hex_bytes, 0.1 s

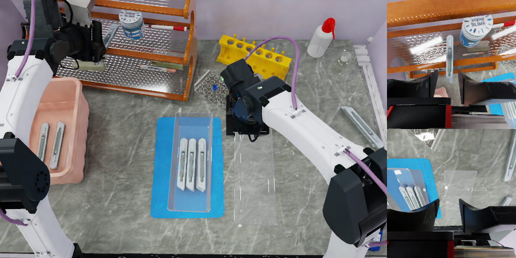R 116 749 340, 3 95 31, 100 -3 -1, 53. L -290 648 552, 23 60 76, 95 3 -31, 54. Camera 845, -3 91 42, 100 3 0

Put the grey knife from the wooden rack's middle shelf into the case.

84C94684F8207F77C263B7F48048098027F77FC60E
